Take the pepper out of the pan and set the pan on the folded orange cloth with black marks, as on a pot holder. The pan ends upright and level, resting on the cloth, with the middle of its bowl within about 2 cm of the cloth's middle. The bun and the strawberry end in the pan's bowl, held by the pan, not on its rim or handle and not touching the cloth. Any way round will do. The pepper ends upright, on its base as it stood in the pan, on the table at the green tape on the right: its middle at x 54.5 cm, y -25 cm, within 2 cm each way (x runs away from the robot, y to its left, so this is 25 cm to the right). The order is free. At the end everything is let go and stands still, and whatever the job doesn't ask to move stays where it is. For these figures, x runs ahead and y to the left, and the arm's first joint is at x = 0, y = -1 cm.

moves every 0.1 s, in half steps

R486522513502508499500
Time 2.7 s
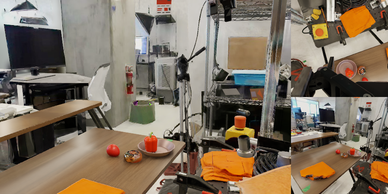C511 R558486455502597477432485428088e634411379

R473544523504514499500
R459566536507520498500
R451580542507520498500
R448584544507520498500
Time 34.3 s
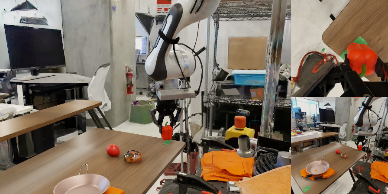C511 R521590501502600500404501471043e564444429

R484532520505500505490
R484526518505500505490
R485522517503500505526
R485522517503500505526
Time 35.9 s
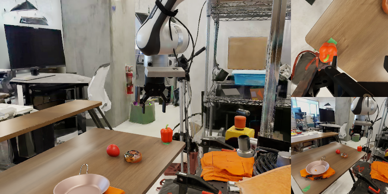C511 R507568489497600499404497472079e569431417

R483502441504504495500
R480502445504506495500
R470502436504506495500
R477500450505504497500
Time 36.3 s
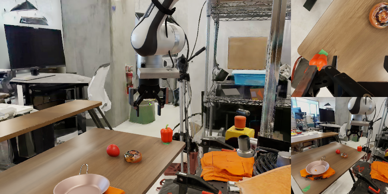C511 R502569479498600499404498474079e568430413

R474504445505504497508
R471508442505504497508
R464510434505506497507
R472510451505504497500
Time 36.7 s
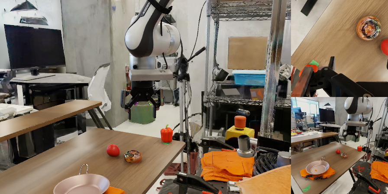C511 R497569470499600498403499475087e566430410

R470524450505504497500
R473536457504504499500
R470546458504504499500
R472548465506504500500
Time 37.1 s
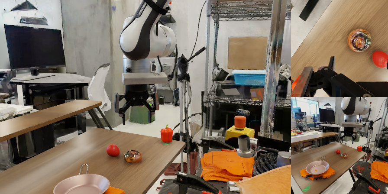C511 R493571461501600497403500476087e564430407

R476554481506504500500
R483554495508504502500
R486554506508504502500
R487550511506504502500
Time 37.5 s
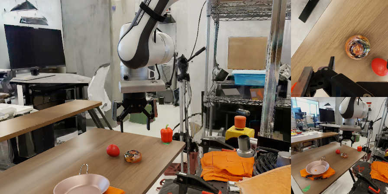C511 R492577459502600498403501476087e561433406

R485544510505504504500
R481540509505504504500
R479538509505504505500
R479538509503506505500
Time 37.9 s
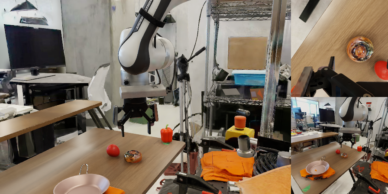C511 R493580458502600499403502476087e560434407

R479536509503506505500
R478532511503504505500
R478526511503504505500
R478522511503504505500
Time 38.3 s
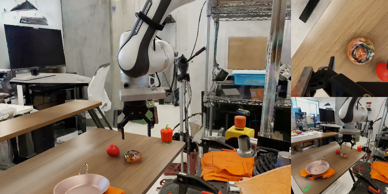C511 R493582458503600499403502476087e559435407

R478520511503504505500
R478520511503504505500
R480520511503504505500
R481520509503504505500
R481520509503504505500
R481520509503504505500
R481520509503504505500
R481520509503504505500
R485518510503504505500
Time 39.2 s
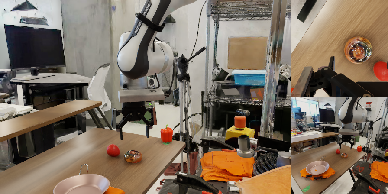C511 R492583458501600499403501477087e558436408

R489514509
R494508507
R497502503
hold
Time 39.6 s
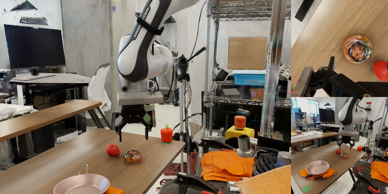C511 R491585459500600500402500478087e557438409

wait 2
R496526501
R494554500
R496572501
R496578501
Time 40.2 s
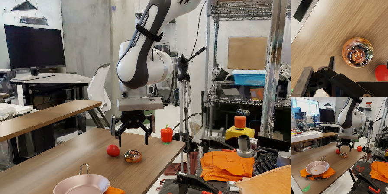C511 R490591459500600500402500478087e555441410

R495566503
R493550502
R493532504
R493520504
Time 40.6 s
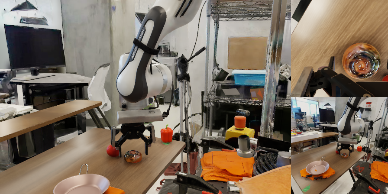C511 R490599459501600500402501479087e551447412

R495510503500500500460
R495504503500498500460
R498500501500498500460
R498500501500498500460
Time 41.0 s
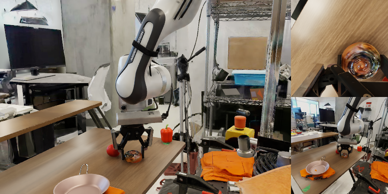C511 R490599459500600500402500479064e551448412

R500500500500498500460
R500502500500500500460
R501480498500500500460
R501460498500500500460
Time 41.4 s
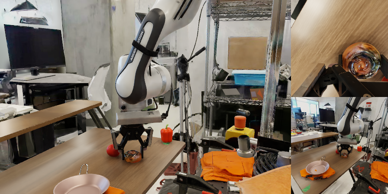C511 R489599460500600500402500479063e551447412

R500420492
R500384485
R495370451
R494370417497498495490
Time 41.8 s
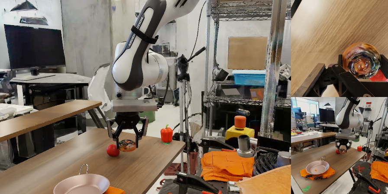C511 R485590460497600501402497479063e554443410

R507406423498498493490
R522442442498498491490
R537472473500498492490
R541486493501498490490
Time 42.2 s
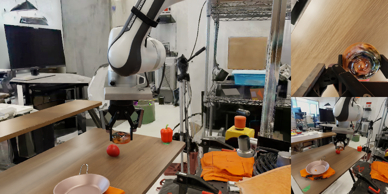C511 R481579450497600499402497479063e557436404

R540490499500498492490
R532488497500498492490
R529486494500498492490
R527486493500498492490
R527486493500498492490
R527486493502498492490
R527486493502498494490
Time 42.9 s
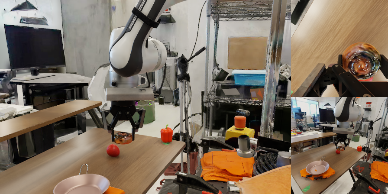C511 R482580451497600500402497479062e557436404

R527486493502498494490
R527486493500498494490
R527486493500498494490
R526486495502498494490
R526486495502498494490
R514486466500506494490
R500486440500516494490
R492486423500520494490
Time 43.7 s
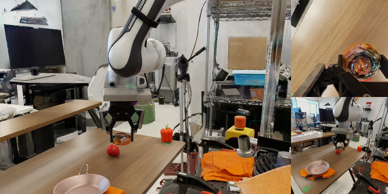C511 R481580447497600500401497484062e557436403

R486486411500522494490
R484486408500524494490
R484486410500526492490
R496488434500520492490
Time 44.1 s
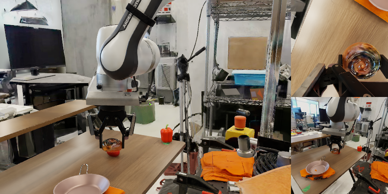C511 R475579434498600500400498496062e556435397

R491488437500520494490
R485490436500522494490
R479490426500524494490
R484492439500520494490
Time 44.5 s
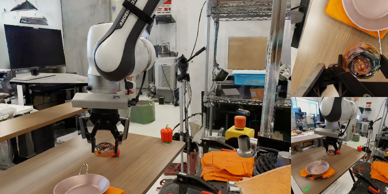C511 R471578423498600500400498506062e555436392

R479500436500520494490
R477506435500522494490
R470510429500526494490
R467524426500530494490
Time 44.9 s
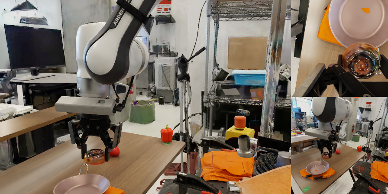C511 R466579412497600499402498518062e553437387

R465538426502534494490
R475534449502528494490
R483542470502518494490
R487548488502510494490
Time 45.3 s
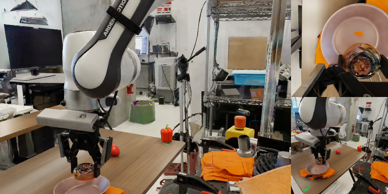C511 R462585403498600499405499530062e549442382

R492544500501506496490
R495540503
R495530503
R495520503
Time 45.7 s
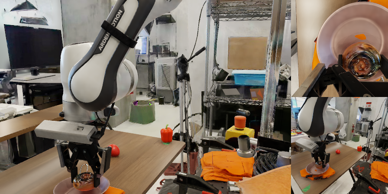C511 R462591403500600499405500532062e546447381

R493510502
R494502500
R496500501502500501514
R496498501502500501513
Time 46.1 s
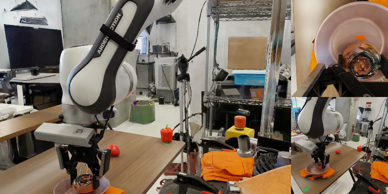C511 R462592403500600500405500532062e545448381

R498498501502500501513
R498500501502500501508
R498478499
R498456499
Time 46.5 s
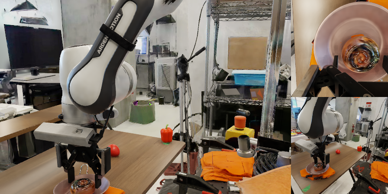C511 R461592403499600500405500532076e546447381

R501416504
R506382510
R521374543
R537378575500500494500
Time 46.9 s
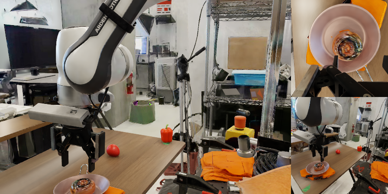C511 R457580407496600500406496533076e549442382

R550412595500500492500
R557444601500496492500
R556466597498494491500
R554482590498494491500
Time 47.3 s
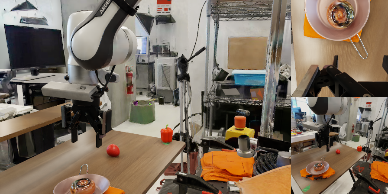C511 R460572423497600501406497535076e552438387

R550486587498494491500
R545484585500494494500
R540484586500492494500
R536484587498492493500
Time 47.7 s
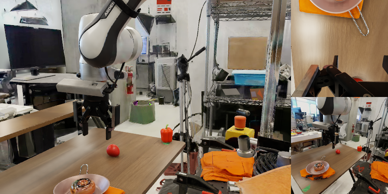C511 R464572435497600501406497535076e553438392

R532484586498492493500
R529488589498494493500
R527494591498494493500
R525502590498494493500
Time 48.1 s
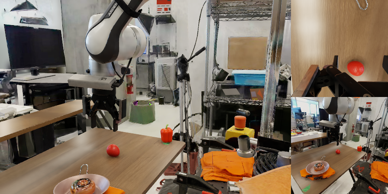C511 R468571451498600501406498535076e553439399

R521516587498494493500
R519524580498494493500
R514528568497494495500
R509526550497494495500
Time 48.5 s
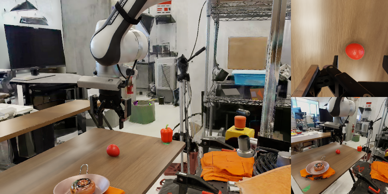C511 R471574464499600502406498535076e552442404

R504528530497494497500
R501530513497494497500
R497528503495494496500
R496526499496494499500
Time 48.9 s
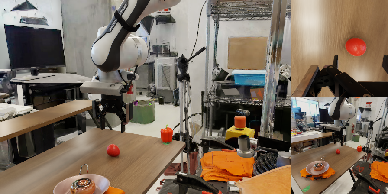C511 R472578467500600502406500535076e550446406

R496522501496494499500
R498518501496496499500
R497516503
R495516503
